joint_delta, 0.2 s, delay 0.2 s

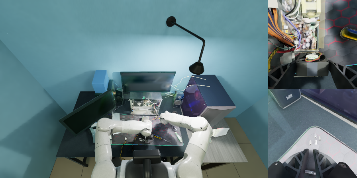R joints -172 52 131 -87 165 -27 -55, 499 -338 29, 36 -47 -80, -79 -61 0, 11. L joints 8 -76 16 -100 -164 12 72, 303 -47 50, 1 -4 -100, -19 -98 4, 54. Camera -50 56 1165, 65 -1 -76, -3 -100 -1

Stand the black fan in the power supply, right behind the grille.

R500500500500500500500499 L504498504503503499496465
